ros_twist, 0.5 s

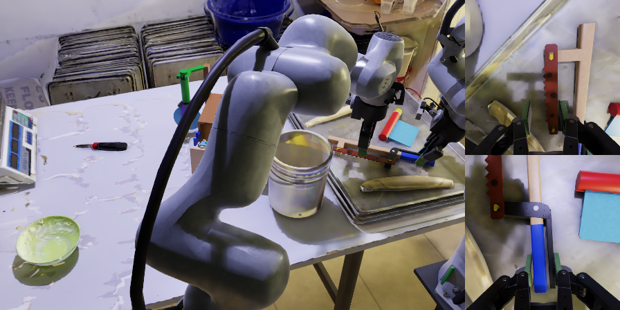R 398 -428 48, 26 32 -91, 77 -64 -1, 32. L 442 -255 94, 0 2 -100, 77 -64 -1, 44. Camera -482 407 966, 74 -22 -64, -29 -96 -1

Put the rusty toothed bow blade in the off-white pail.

right_twist: {linear: {x: 0.000, y: -0.001, z: 0.000}, angular: {x: 0.00, y: 0.00, z: 0.00}}
right_gripper: {position: 0.000}
left_twist: {linear: {x: 0.000, y: -0.001, z: -0.045}, angular: {x: 0.00, y: 0.01, z: 0.01}}
left_gripper: {position: 0.044}
